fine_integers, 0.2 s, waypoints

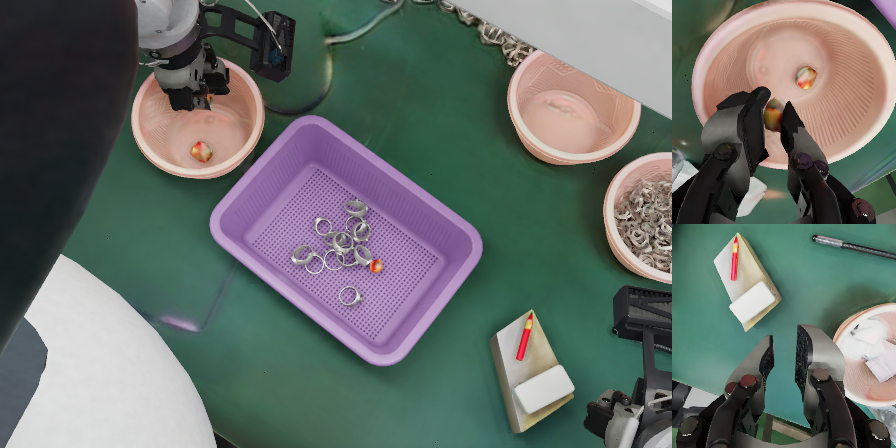R 362 -326 179, 36 21 -91, 50 -86 0, 17. L 374 225 99, 6 -7 -100, -81 -58 -1, 7. Camera 128 -173 949, 25 20 -95, 63 -78 0
36165,-32553,17863,-28639,-7716,-6293,1684,37362,22477,9918,27602,-14226,1373,740

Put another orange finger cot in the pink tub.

36142,-32576,17842,-28642,-7664,-6290,1754,37088,23010,5954,27902,-13626,1046,0
